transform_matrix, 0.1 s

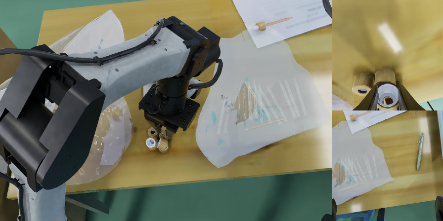R 272 -295 298, 44 0 -90, -1 -100 0, 98. L 227 43 33, -26 13 -96, -45 -89 0, 20. Camera 0 1 700, 38 6 -92, 3 -100 -5
right matrix: 0.896 -0.014 0.444 0.272 -0.014 -1.000 -0.003 -0.295 0.444 -0.003 -0.896 0.298; gripper: 0.098
left matrix: 0.857 -0.447 -0.258 0.227 -0.429 -0.895 0.125 0.043 -0.287 0.003 -0.958 0.033; gripper: 0.020

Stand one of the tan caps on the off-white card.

right matrix: 0.896 -0.013 0.444 0.272 -0.013 -1.000 -0.003 -0.295 0.444 -0.003 -0.896 0.298
left matrix: 0.856 -0.447 -0.260 0.229 -0.428 -0.895 0.127 0.042 -0.289 0.003 -0.957 0.053; gripper: 0.014
